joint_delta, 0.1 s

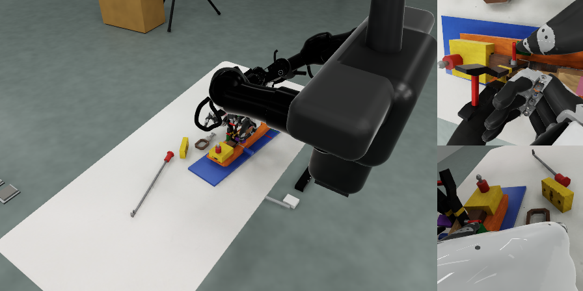R joints 57 -5 0 34 -49 15 15, 458 -24 53, -27 87 -40, 95 18 -26, 87, tips -34 88 226, -23 191 198, -40 120 158, -60 125 150, -80 130 142. L joints -86 -3 16 -72 127 -24 -22, 347 -17 67, -2 37 -93, 1 -93 -37, 19, tips 36 127 221, 32 163 207, 41 123 159, 61 128 151, 82 134 144. Camera -118 796 841, 43 -62 -65, -82 -57 0

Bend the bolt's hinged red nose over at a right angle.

R501505501503502494492506t500501500i500500500l500500500 L500500500500500500500481t500499500i500500500
